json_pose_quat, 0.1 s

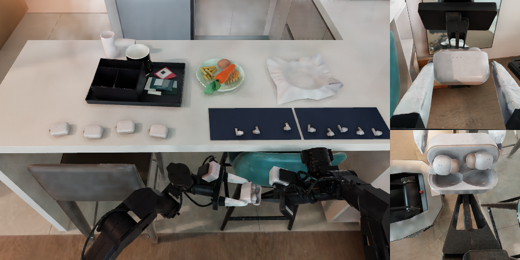R 333 -183 30, 12 76 -64, 99 -16 -1, 0. L 341 -129 51, -16 -98 9, -99 16 2, 59. Camera 1 2 749, 62 1 -79, 4 -100 1
{"right": {"position": [0.333, -0.183, 0.030], "rotation": [0.280, -0.692, -0.583, -0.320], "gripper": 0.000}, "left": {"position": [0.341, -0.129, 0.051], "rotation": [0.566, 0.442, -0.512, 0.471], "gripper": 0.059}}

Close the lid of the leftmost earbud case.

{"right": {"position": [0.333, -0.185, 0.045], "rotation": [0.276, -0.694, -0.582, -0.321]}, "left": {"position": [0.340, -0.129, 0.052], "rotation": [0.565, 0.440, -0.512, 0.474], "gripper": 0.019}}
